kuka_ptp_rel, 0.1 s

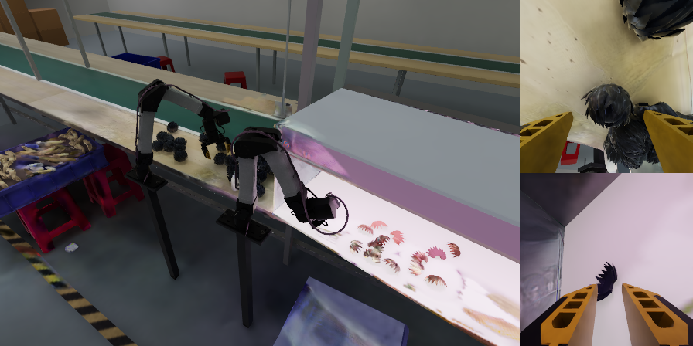R joints -74 92 30 -1 -50 -21, 200 -511 39, 82 -6 -57, -39 -79 -48, 31. L joints -29 107 71 -46 9 -84, 307 81 47, 6 -20 -98, 81 -56 16, 90. Camera -605 -729 825, 68 42 -60, 53 -85 0

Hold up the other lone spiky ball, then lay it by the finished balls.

R: PTP_REL {A1 0.77, A2 0.66, A3 -0.03, A4 1.27, A5 0.59, A6 1.08}
R: GRIP(31.1)
L: PTP_REL {A1 -0.27, A2 0.66, A3 -0.50, A4 1.18, A5 -0.17, A6 -0.38}
L: GRIP(84.4)
